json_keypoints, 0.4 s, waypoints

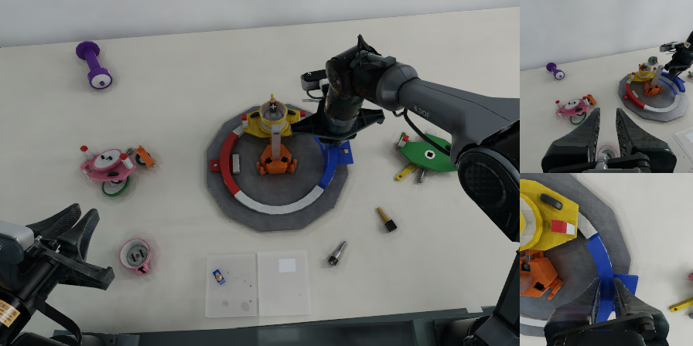R 368 -129 60, 7 0 -100, 12 -99 1, 17. L 173 245 236, 87 -28 -41, -32 -95 -2, 22. Camera 2 0 695, 43 2 -90, -4 -100 -4
{"right": {"points": [359.6, -129.3, 179.5, 366.0, -110.8, 59.7, 370.6, -147.3, 60.0]}, "left": {"points": [68.7, 279.0, 285.7, 165.9, 225.3, 235.6, 179.3, 265.4, 236.5]}}

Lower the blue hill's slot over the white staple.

{"right": {"points": [362.5, -125.8, 172.4, 372.4, -114.9, 52.9, 374.3, -134.8, 52.9]}, "left": {"points": [68.7, 278.8, 285.7, 165.9, 225.2, 235.5, 179.3, 265.5, 236.4]}}
